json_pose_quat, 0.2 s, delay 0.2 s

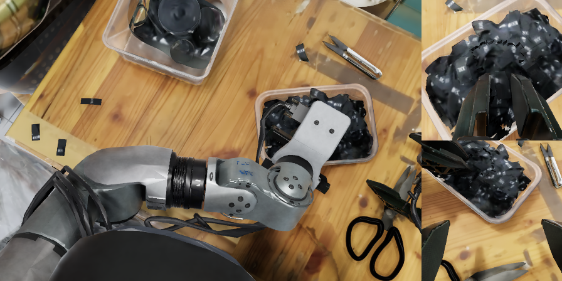R 287 -210 92, 38 65 -66, 86 -51 -1, 82. L 302 -98 53, 67 -19 -71, -29 -96 -2, 18. Camera 115 -4 723, 21 6 -98, 26 -97 0
{"right": {"position": [0.287, -0.210, 0.092], "rotation": [0.209, -0.792, -0.448, -0.357], "gripper": 0.082}, "left": {"position": [0.302, -0.098, 0.053], "rotation": [0.049, 0.915, -0.139, 0.376], "gripper": 0.018}}

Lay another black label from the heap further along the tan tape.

{"right": {"rotation": [0.210, -0.792, -0.448, -0.357]}, "left": {"position": [0.299, -0.098, 0.050], "rotation": [0.050, 0.916, -0.140, 0.373], "gripper": 0.000}}
